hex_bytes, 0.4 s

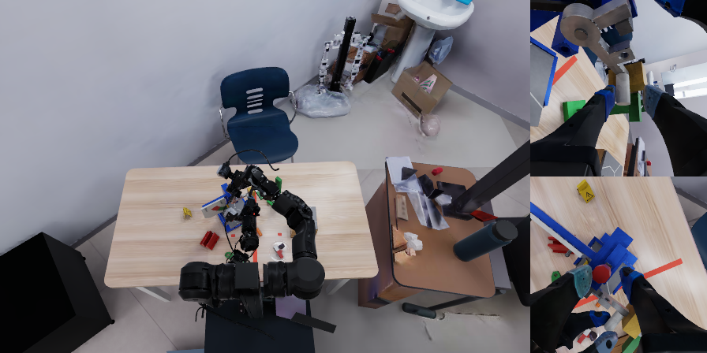R -142 1088 575, -48 85 21, 37 -2 93, 28. L -68 1131 546, -2 19 98, 39 -90 18, 27. Camera 1368, 0 87 50, 100 0 0

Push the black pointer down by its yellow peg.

7F88108007E17FB810B479406EA6277BF8057F0FBE
